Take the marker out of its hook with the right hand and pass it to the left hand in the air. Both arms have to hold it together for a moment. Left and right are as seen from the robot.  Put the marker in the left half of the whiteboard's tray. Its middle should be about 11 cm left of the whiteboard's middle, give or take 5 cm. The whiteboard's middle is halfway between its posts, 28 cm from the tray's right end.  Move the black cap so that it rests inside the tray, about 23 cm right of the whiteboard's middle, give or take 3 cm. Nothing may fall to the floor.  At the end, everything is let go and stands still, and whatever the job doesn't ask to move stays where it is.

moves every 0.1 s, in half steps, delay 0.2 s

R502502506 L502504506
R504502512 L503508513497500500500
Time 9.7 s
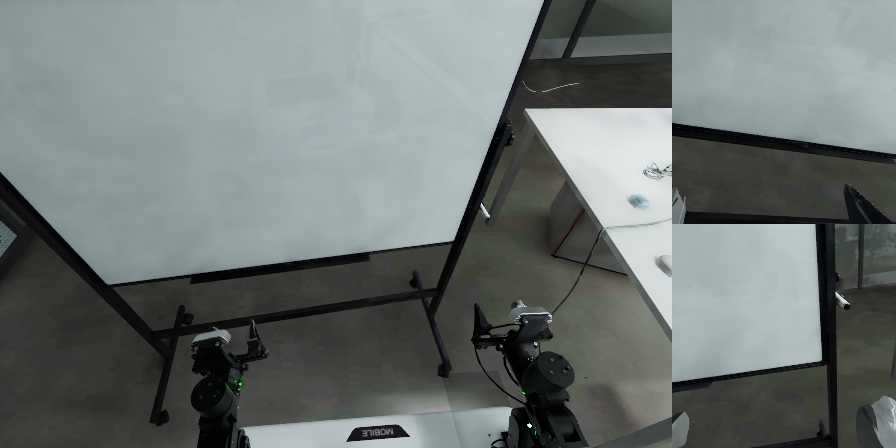C547 R588678353490503599599512510086 L438684342489507599597478512087

R511502534500498497500 L507516535494498502500
R518500555 L511522553491498505500
R523498578506494495500 L515530577491498507500
R527490593511494494500 L518530595492498506500
R531480605514494492500 L523524607495498507500
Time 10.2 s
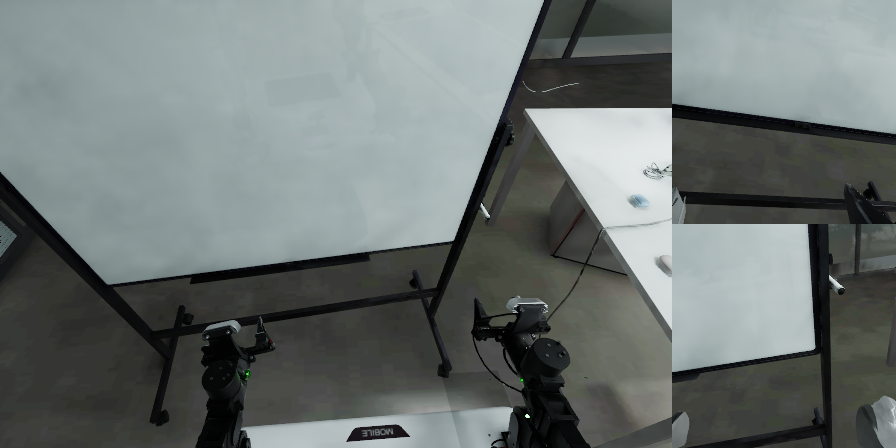C547 R593686362490512599599513508086 L441694351489522597597481515087

R535478610515494490500 L523522614495498507500
R536490611510494490500 L523536614489498509500
R537500608505494491500 L525548610483500508500
R537508608503494490500 L524554606481500508500
R537512606501494492500 L523560604478500507500
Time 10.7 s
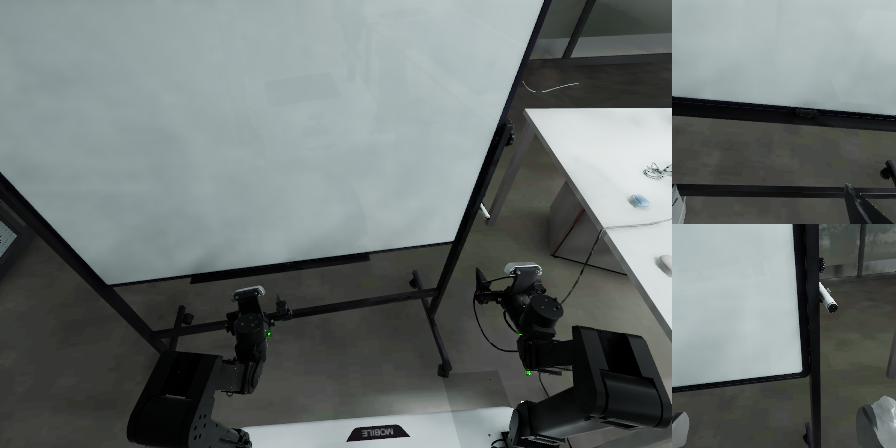C547 R602686389488510599599508511086 L447705377488534593598489517087

R536514604499494493460 L523566601475500507475
R536516604499496493460 L524566598473502508475
R533520594497496492473 L522562587475502507486
R530518583495496494492 L519556579478502507500
R523514566496496495500 L514546560482502506500
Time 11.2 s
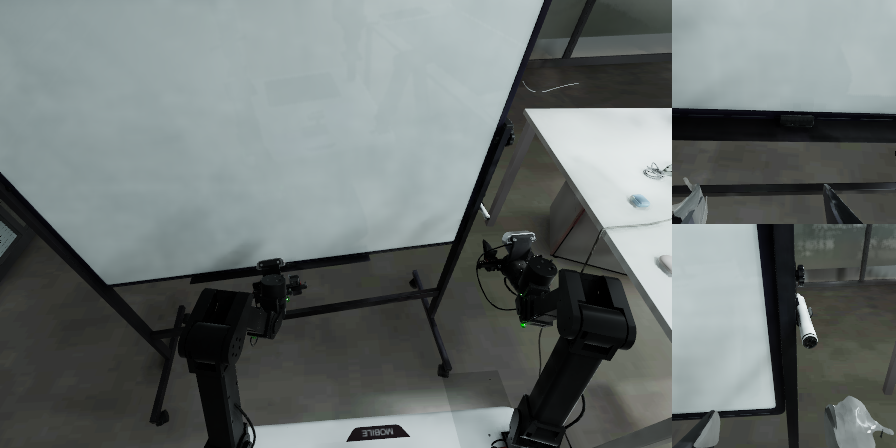C547 R611690415487511598599503513047 L453719403487550586598496517062

R518514549 L510536545485500504500
R511508530 L505522526490500503500
R505502516 L504512515494500502500
R501498507 L501504504
hold
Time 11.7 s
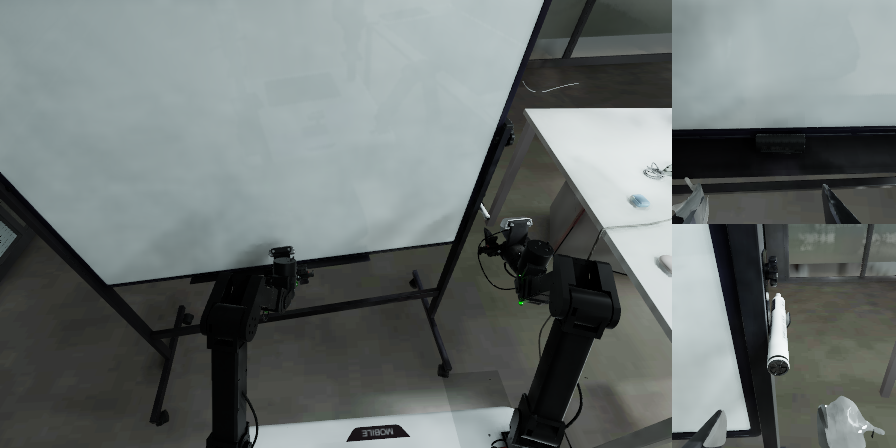C547 R615693426486513598599502514046 L455727413487558581599499516062

hold
hold
hold
hold
hold
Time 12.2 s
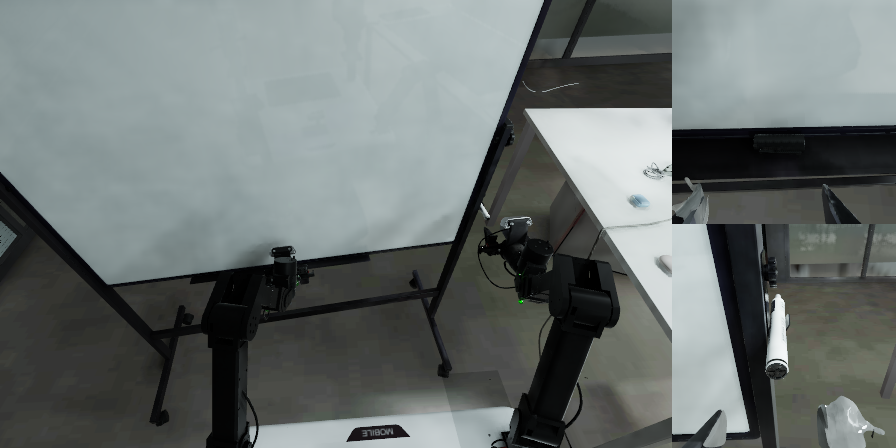C547 R615693426485513598599501515046 L455728413487558580599500516062

hold
R500500510 L501502507
R499500521 L500506516
R497500538 L501518527
R495502549 L500528533
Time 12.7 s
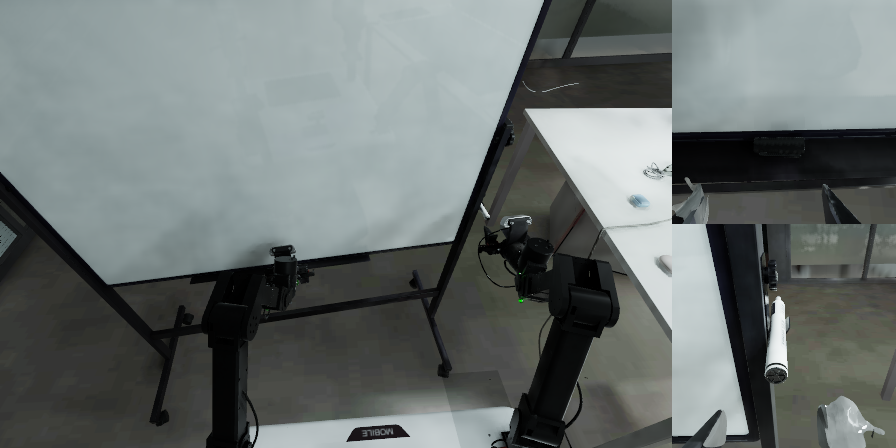C547 R615693428485513598599501515046 L456727415487558581599500516062

R492502555 L499530534
R493504553 L499528534
R495502539 L500522526
R498502527 L501516517
R500500513 L502510509
